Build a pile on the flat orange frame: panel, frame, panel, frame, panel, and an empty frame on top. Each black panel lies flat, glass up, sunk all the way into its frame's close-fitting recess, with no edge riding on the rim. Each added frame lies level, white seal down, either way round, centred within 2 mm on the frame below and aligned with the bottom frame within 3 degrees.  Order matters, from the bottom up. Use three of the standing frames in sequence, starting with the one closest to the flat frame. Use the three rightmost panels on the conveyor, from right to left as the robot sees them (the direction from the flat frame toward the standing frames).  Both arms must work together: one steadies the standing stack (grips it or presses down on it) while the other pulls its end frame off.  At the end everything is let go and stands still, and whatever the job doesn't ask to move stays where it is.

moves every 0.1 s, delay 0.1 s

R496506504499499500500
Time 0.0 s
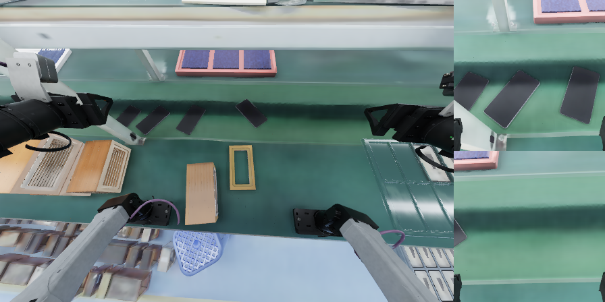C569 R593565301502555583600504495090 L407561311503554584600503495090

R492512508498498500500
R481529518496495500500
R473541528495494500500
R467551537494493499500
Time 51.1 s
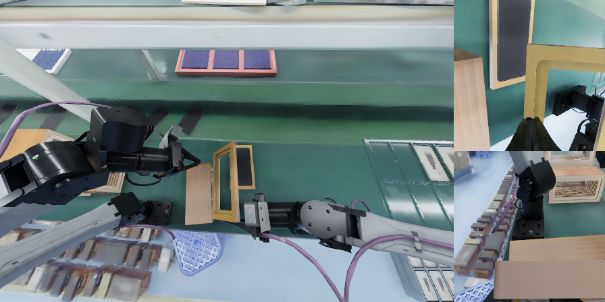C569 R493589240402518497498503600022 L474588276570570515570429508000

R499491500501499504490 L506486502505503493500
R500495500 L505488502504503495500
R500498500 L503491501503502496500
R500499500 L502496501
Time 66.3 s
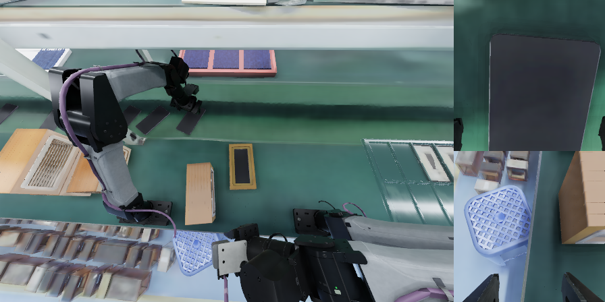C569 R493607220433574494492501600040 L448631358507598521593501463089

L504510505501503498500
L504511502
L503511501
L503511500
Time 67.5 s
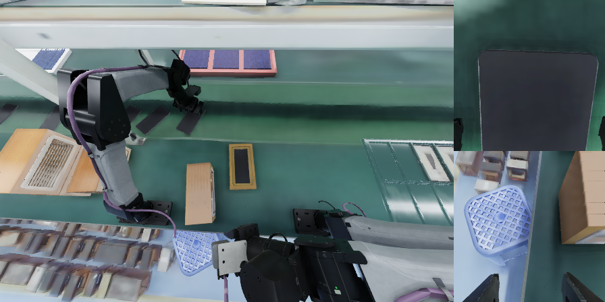C569 R493607220433574494492501600040 L450634359510597522591500460089

hold
L503501501500502500500
L505503501500503500500
L507505501500504500500
L507506502500505500500
L505505503501504500500
L504503503
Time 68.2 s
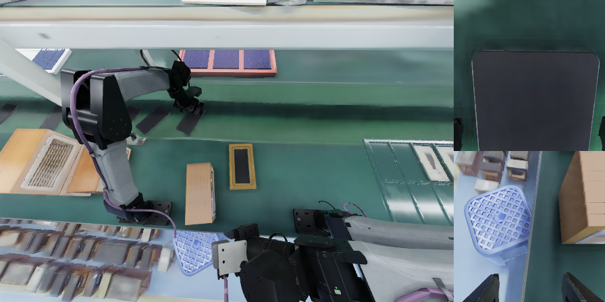C569 R493607220433574494492501600040 L450636359510597521590499457089

L503501504
L502502503
L501503502
L500503501
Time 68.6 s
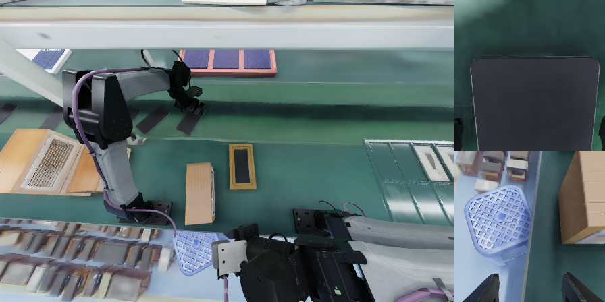C569 R493607220433574494492501600040 L450636360511597522590500456089

L500504500
L500504500
L501505500
L501506499
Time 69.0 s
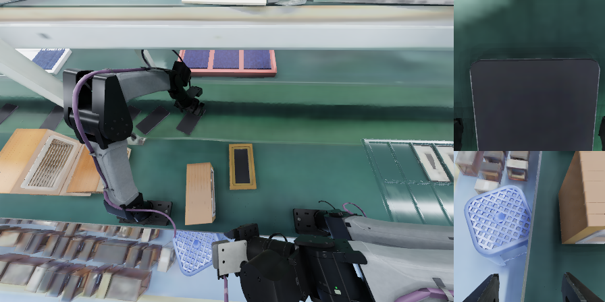C569 R493607220433574494492501600040 L450637360511597522589500455089

L501507499
L501507499
L501506500
L501505500
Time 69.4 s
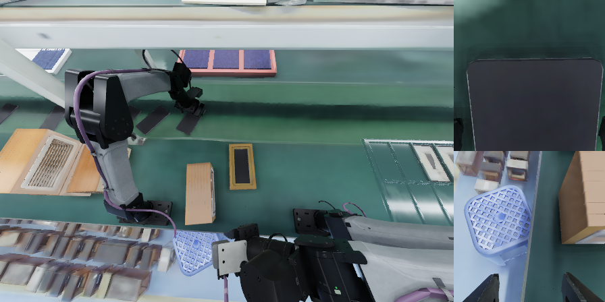C569 R493607220433574494492501600040 L450638360511597522589500455089

L501505500
L501505500
L501505500
L501505500
L501505500
L501505500
L500504500
L500504500
L500504500
L500504500
L499504500
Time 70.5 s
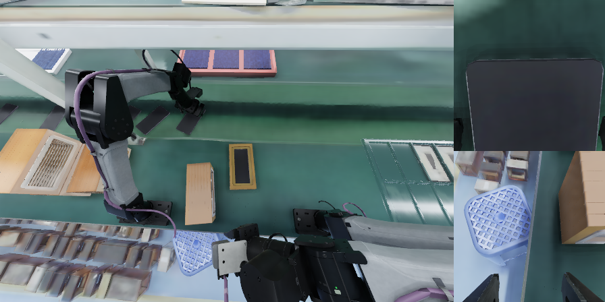C569 R493607220433574494492501600040 L450638360512597522589499455089

L499504500
L499502500
L499500500
L499497500
L499494500
L499489500
L499484500
L499481500
L500478501
L500480502
L500482502
L500484502
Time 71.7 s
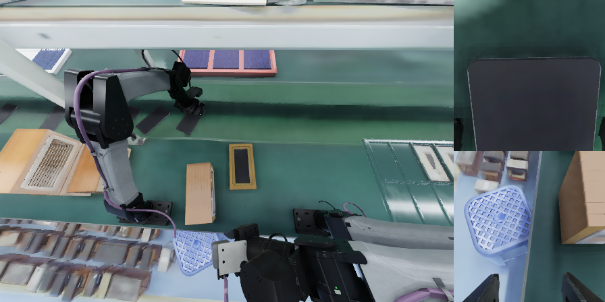C569 R493607220433574494492501600040 L450637360512597521589499455089

L500485502
L500485502
L500485502
L500485502
L500485502
L500486503
L500487503
L500489502
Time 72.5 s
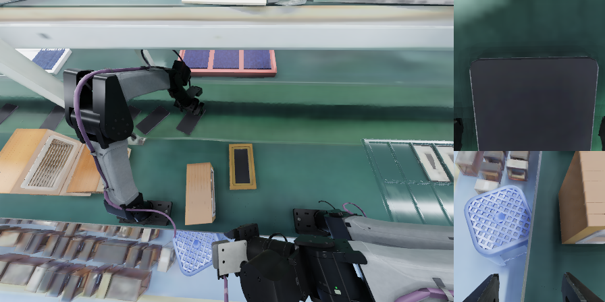C569 R493607220433574494492501600040 L450636360512597521589499455089

L500491501
L500491502
L501491503
L501492503
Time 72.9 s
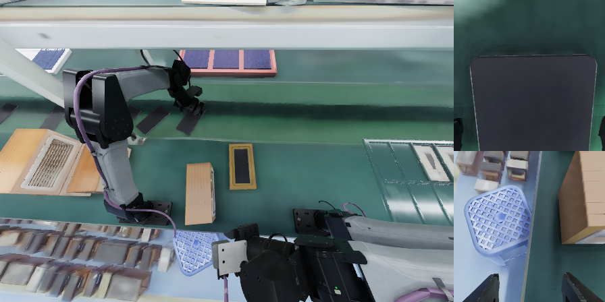C569 R493607220433574494492501600040 L450635360511597520589499455089

L501494502
L501497502
hold
hold
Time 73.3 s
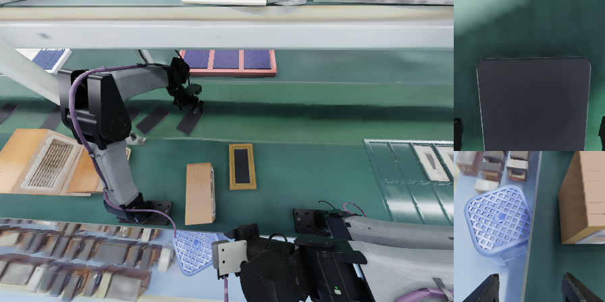C569 R493607220433574494492501600040 L451633360512597522589499455089

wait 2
L499502499
L499502499
L499502499
L499502499
L499502499
L499502499
L499502499
L500502499
L502503498
L504504497
L505506497
L506508497
L503510497
L500512498
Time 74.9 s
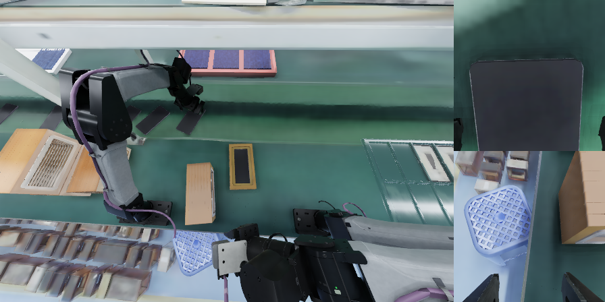C569 R493607220433574494492501600040 L452633360512597522589500454089

L498513498
L497512499
L497512499
L496513498
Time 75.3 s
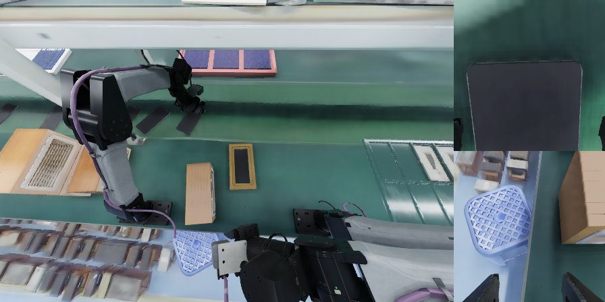C569 R493607220433574494492501600040 L452634360512597523589500454089

L497514497
L497515497
L497515497
L497515497
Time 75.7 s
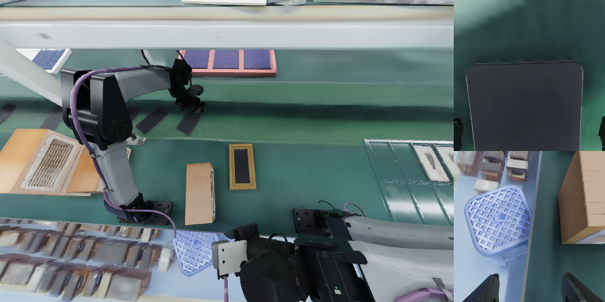C569 R493607220433574494492501600040 L452634360512597523589500454089

L498516497
L498516497
L498516497
L497517496497499500500
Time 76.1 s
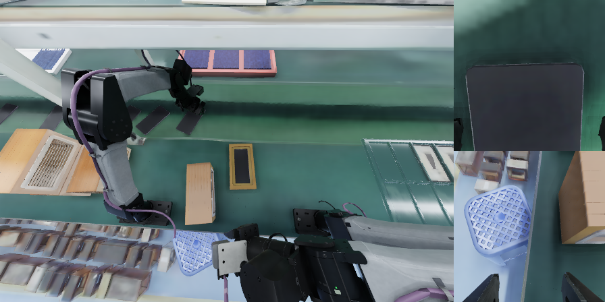C569 R493607220433574494492501600040 L452635360512596524589500454089

L497517496497499501500
L497517496497499501500
L497517496497499501500
L497517496497499500500
L498516496497499500500
L498513496
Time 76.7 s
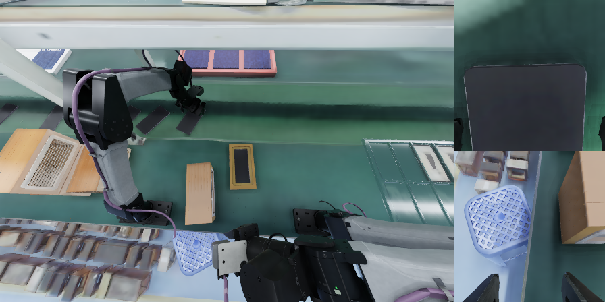C569 R493607220433574494492501600040 L452636360512597523589500454089

L499507499
L499504499
L498504499
L498502499
L498500499
L498497499
L498494499
L498489499
L498484499
L499481501
L499479501
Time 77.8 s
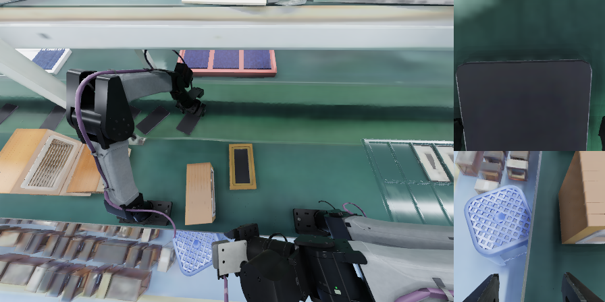C569 R493607220433574494492501600040 L452638359511597521589500454089

L500480503
L500482504
L500484504
L501485505
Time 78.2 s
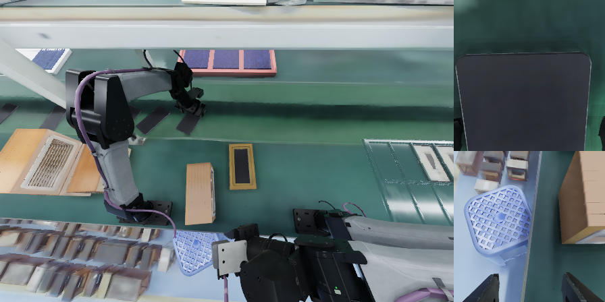C569 R493607220433574494492501600040 L452637358511597520589499454089

L501485505
L501485505
L501485505
L501485505
L501485505
L501485505
L501486505
L500488503
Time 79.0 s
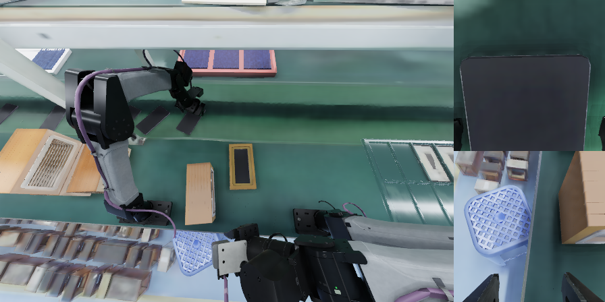C569 R493607220433574494492501600040 L452636359511597520589499455089

L500490502
L501492502
L501494502
L501498501
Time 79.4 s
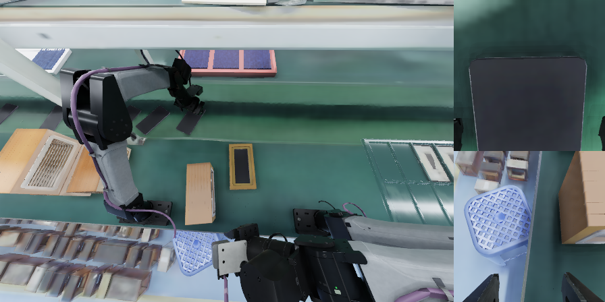C569 R493607220433574494492501600040 L451634360511597522589500455089

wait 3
L499503499
L498505499
L497507499
L496509498
L497511498
L498513497
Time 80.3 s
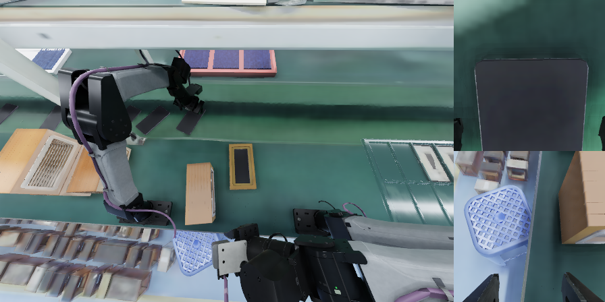C569 R493607220433574494492501600040 L451633360511597522589500455089

L499514496
L499515496
L499514496
L499514497
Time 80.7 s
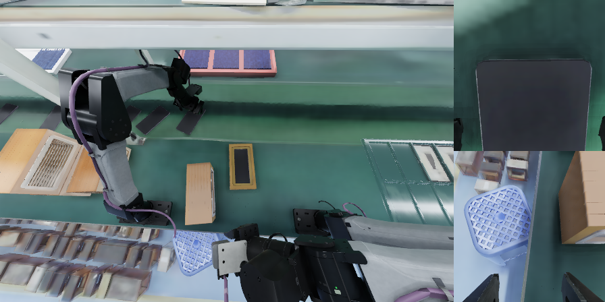C569 R493607220433574494492501600040 L451634360512597523590500455089

L499514496
L499515496
L499516495
L499517495
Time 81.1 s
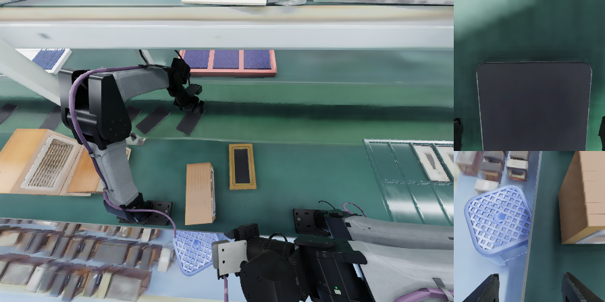C569 R493607220433574494492501600040 L451634361512596524590500455089

L499518495
L499518495
L499518495
L499520494497500501500
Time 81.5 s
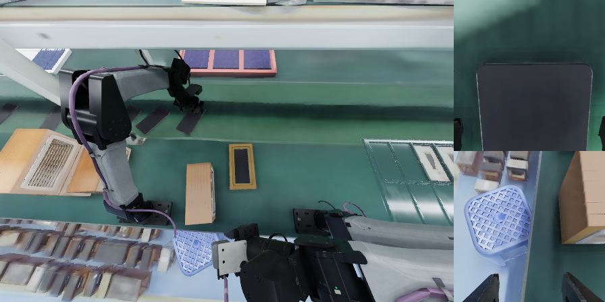C569 R493607220433574494492501600040 L451634361512596524590500455089

L499519494497500501500
L499519494497500501500
L498519494497500501500
L498519493497500501500
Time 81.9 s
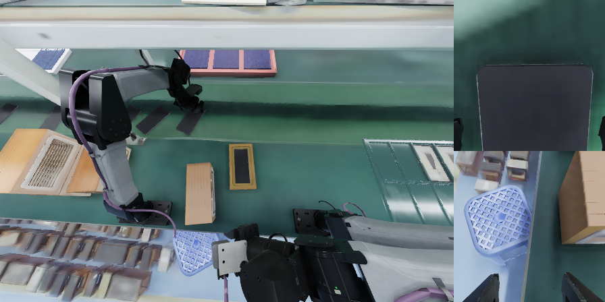C569 R493607220433574494492501600040 L451634361512596524590500455089

L499517494497500501500
L499513497
L500510498
L500507498
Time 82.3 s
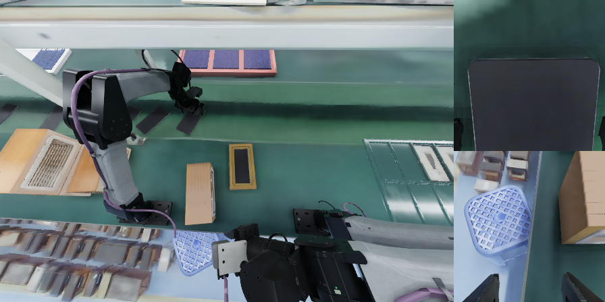C569 R493607220433574494492501600040 L451637360512597523590500455089

L500504499
L500503499
L500503499
L500503499
L499503499
L499502499
hold
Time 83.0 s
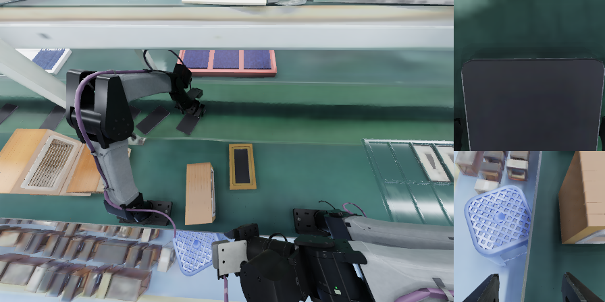C569 R493607220433574494492501600040 L451639360512597522590499455089

hold
L500500499499500500460
L500500499499500500460
L500500499499501500460
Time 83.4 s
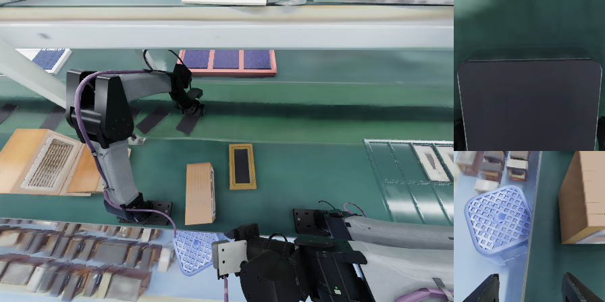C569 R493607220433574494492501600040 L451639360511597522590500456085

L500500499499501500460
L500500499500501500460
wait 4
L500492499
L500484499
L512470492499498500490
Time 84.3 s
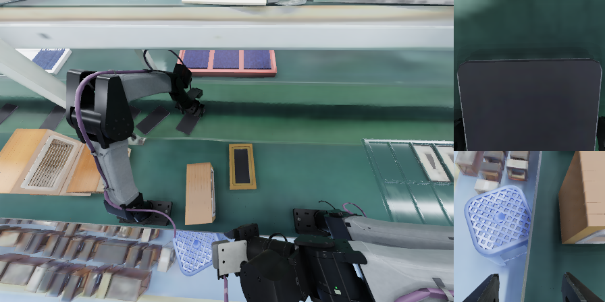C569 R493607220433574494492501600040 L451639360511597522590500455085

L525457485498496500490
L545456474498492499490
L562456466499490498490
L569458460500487497490
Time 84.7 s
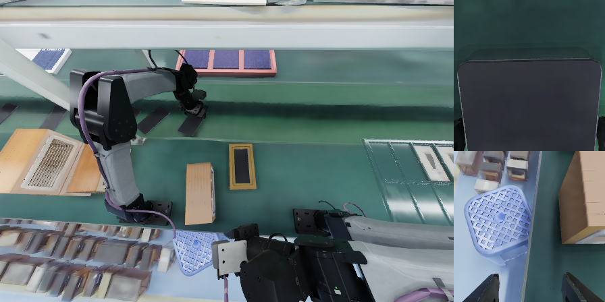C569 R493607220433574494492501600040 L458636353509598515590498457085

L566460458500484497490
L558463456501482498490
L553463454502480499490
L550463450502480499490
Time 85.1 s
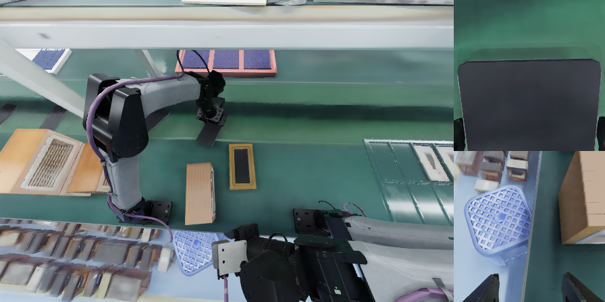C569 R493607220433574494492501600040 L481633337509599510593496464085

L548464446502479499490
L543465442502479500490
L538466440503479500490
L534466438504479500490
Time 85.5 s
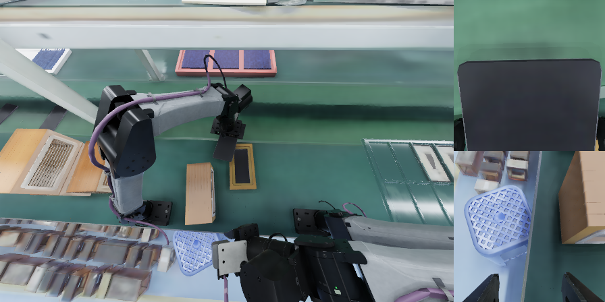C569 R493607220433574494492501600040 L498629317505600508597497476085

L531465437505479499490
L523473445505480499490
L517482454505481499490
L505491478504485499490
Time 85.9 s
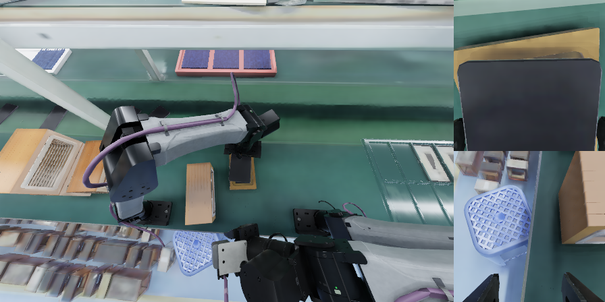C569 R493607220433574494492501600040 L511627295502600509599499488085

L497497496504488499490
L494496508505491498490
L496494511505494498490
L499491511505496497490
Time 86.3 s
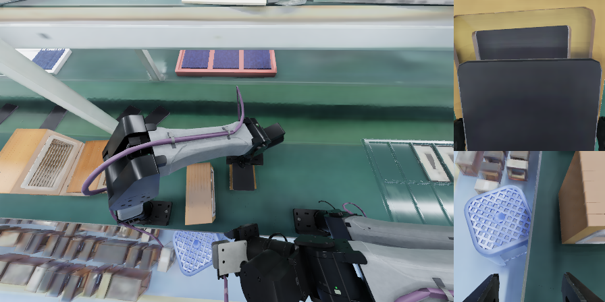C569 R493607220433574494492501600040 L510630290499600509600501496085

L500489511505497497490
L499490510505497497490
L498490509504497498490
L499489508504498498490
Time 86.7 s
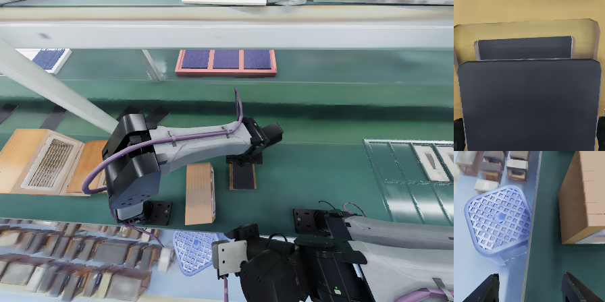C569 R493607220433574494492501600040 L510631291500600510600501497085

L500487507504498498490
L500487507504498498490
L500487506504498498490
L500487506504498498490
L500487506504498498490
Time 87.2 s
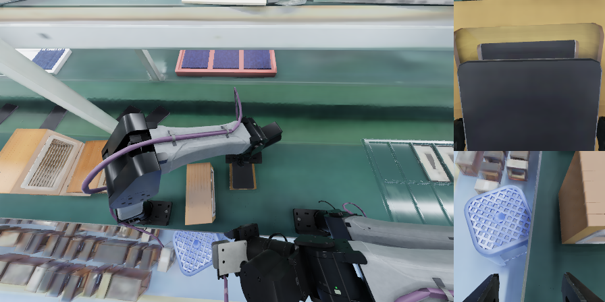C569 R493607220433574494492501600040 L510631292499599510600501498085

L501488505503499498490
L501489504503499498490
L501492502
L501496500
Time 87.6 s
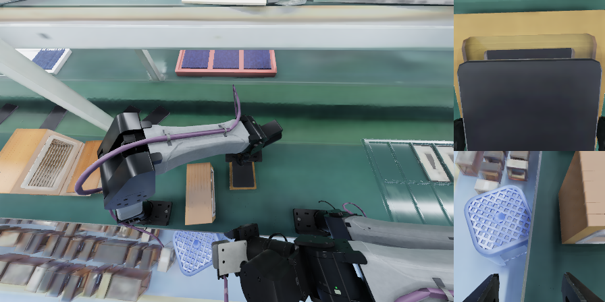C569 R493607220433574494492501600040 L510628293500599513600500499085

hold
hold
L500501499
L500502499
L500502499
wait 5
L500503501
L500505503
L500507504
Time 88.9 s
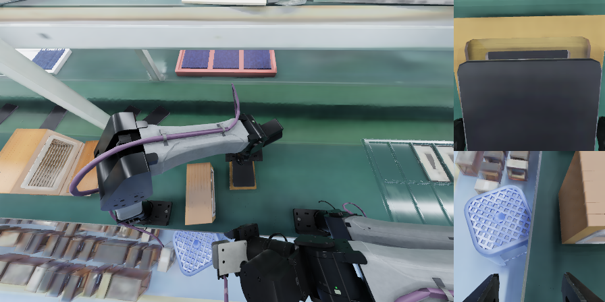C569 R493607220433574494492501600040 L510627293501599514600499500085

L499509505
L499510505
L498512504
L498513503
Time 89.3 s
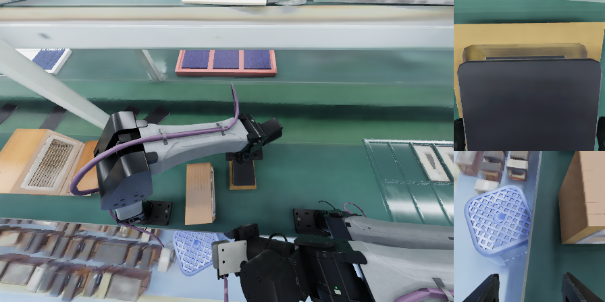C569 R493607220433574494492501600040 L510627294503599515600497500085

L498514502
L498514501
L498514501
L497515501498500502490
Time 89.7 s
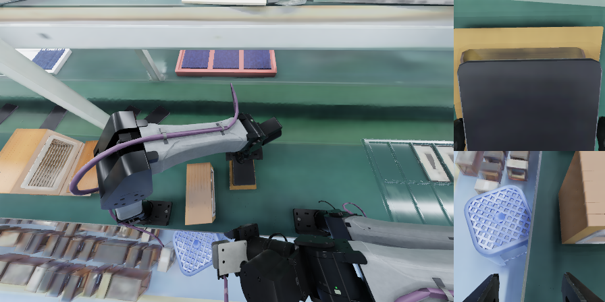C569 R493607220433574494492501600040 L511628295503599515600497500085

L497516501498500503490
L497516501498500503490
L498515501498500503490
L498514501
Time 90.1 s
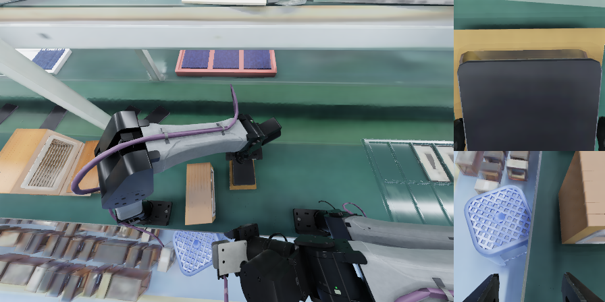C569 R493607220433574494492501600040 L510629295503599515600497501085

L498513502
L498512503
L498512503
L498512502
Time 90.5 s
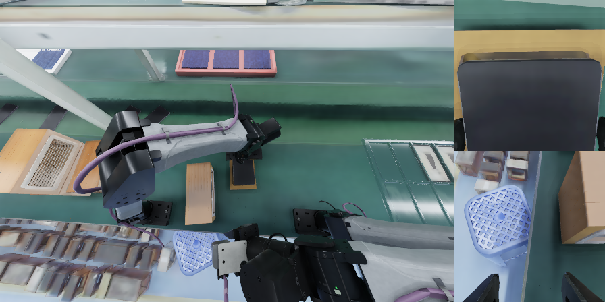C569 R493607220433574494492501600040 L510629295503599515600497501085

L499512501
L499511501
L499510501
L500504501
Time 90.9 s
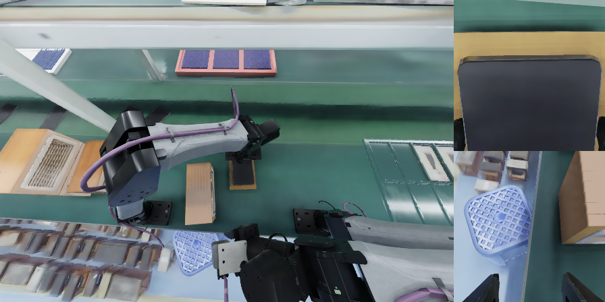C569 R493607220433574494492501600040 L510631296501599514600499501085

hold
hold
hold
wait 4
L501499500500500499514
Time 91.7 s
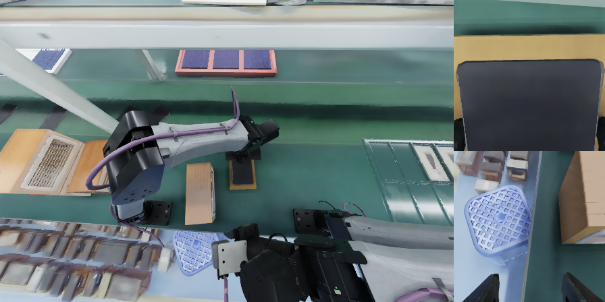C569 R493607220433574494492501600040 L510632296501599514600499501085

L500500500500500500506
L500500499500500500506
hold
hold
